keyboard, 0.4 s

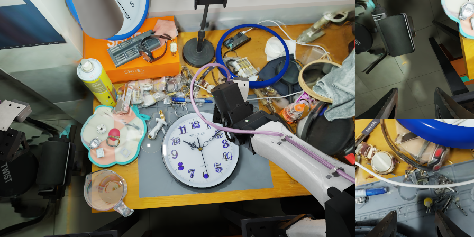R 157 694 238, 8 84 54, 99 -1 -14, 36. L -386 572 94, 0 100 -1, 96 0 -27, 35. Camera 760, 0 96 28, 100 0 0

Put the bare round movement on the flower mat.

R> d1 f3 w2
